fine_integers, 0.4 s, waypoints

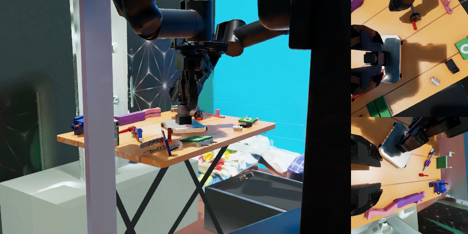R 487 -64 71, -13 70 -70, 98 18 0, 37. L 361 3 74, 0 0 -100, -95 33 0, 30. Camera -696 858 311, 78 -60 -20, -61 -79 0
48730,-6357,7117,-15729,-18875,-6549,3700,36141,301,7364,18225,-25582,-75,2993

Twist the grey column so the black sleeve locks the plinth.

48737,-6359,7118,-15733,-18872,-6553,3806,36468,96,6962,18442,-25520,123,0
